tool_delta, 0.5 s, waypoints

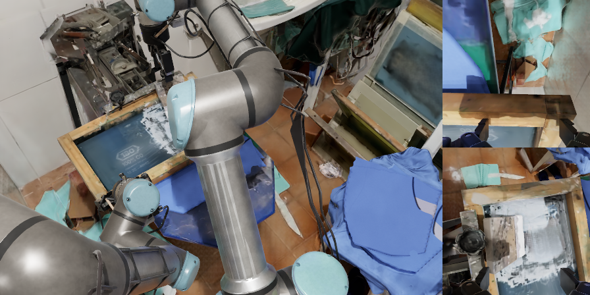R -171 913 939, 9 97 -20, 43 -22 -87, 88. L -279 1027 608, -38 77 52, -81 0 -59, 88. Camera 1081, 0 81 59, 100 0 0

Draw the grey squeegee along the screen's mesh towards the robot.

R489473531495503491500 L500500500
